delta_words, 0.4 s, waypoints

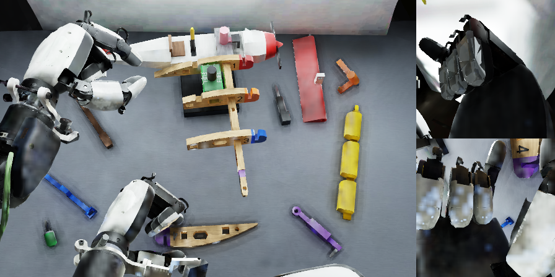R -51 722 177, 26 96 1, 5 0 -100, 41, tips 38 106 70, 40 40 77, 25 72 4, 40 72 -9, 54 69 -26. L -100 548 374, 98 6 20, -18 -22 96, 17, tips 31 -90 67, 31 -49 67, 17 -69 6, 31 -69 -8, 46 -70 -20. Camera 745, 0 90 44, 100 0 0

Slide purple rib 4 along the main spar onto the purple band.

R down 10 tipleft 1 open 6t500499500i500501500 L left 1 up 1 near 1 tipaway 0 open 6t500501500i500500500
